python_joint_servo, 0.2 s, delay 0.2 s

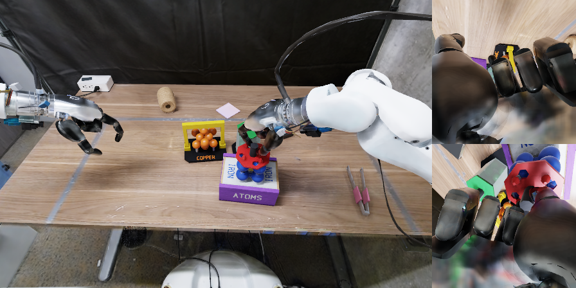R joints -44 -52 -24 -139 -41 2 59, 435 -72 182, 3 1 -100, -87 -49 -3, 17, tips -19 -147 238, -19 -175 239, -3 -138 146, 20 -138 142, 36 -148 131. L joints 41 67 13 -73 5 -66 -41, 442 325 187, -19 -28 -94, 83 -56 0, 47, tips -33 139 231, -33 194 232, -6 148 137, 11 154 131, 27 162 117. Camera 30 23 631, 68 1 -73, 1 -100 -1
right.servo_j([-0.774, -0.916, -0.414, -2.424, -0.721, 0.027, 1.034])
right.gripper.move(0.017)
right.move_thumb(-0.019, -0.147, 0.238)
right.move_index(-0.019, -0.175, 0.239)
right.move_middle(-0.003, -0.138, 0.146)
right.move_ring(0.020, -0.138, 0.142)
right.move_little(0.036, -0.148, 0.131)
left.servo_j([0.711, 1.174, 0.232, -1.268, 0.081, -1.156, -0.723])
left.gripper.move(0.047)
left.move_thumb(-0.033, 0.139, 0.231)
left.move_index(-0.033, 0.194, 0.232)
left.move_middle(-0.006, 0.148, 0.137)
left.move_ring(0.011, 0.154, 0.131)
left.move_little(0.027, 0.162, 0.117)

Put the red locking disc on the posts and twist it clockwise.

right.servo_j([-0.774, -0.916, -0.414, -2.424, -0.721, 0.027, 1.036])
right.gripper.move(0.037)
right.move_thumb(-0.023, -0.139, 0.241)
right.move_index(-0.021, -0.184, 0.242)
left.gripper.move(0.050)
left.move_ring(0.011, 0.154, 0.130)
